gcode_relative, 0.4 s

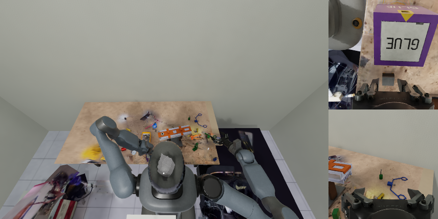R 429 -399 224, 81 39 -43, 44 -90 0, 93. L 317 48 25, 11 -48 -87, 98 21 1, 41. Camera -122 -9 1254, 62 3 -78, 1 -100 -3

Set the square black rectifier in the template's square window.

T1 G91 G1 X0.0 Y0.0 Z0.0 A0.0 B0.0 C0.0 S94.4
T2 G91 G1 X0.6 Y-3.0 Z-5.6 A0.0 B0.0 C0.0 S41.7
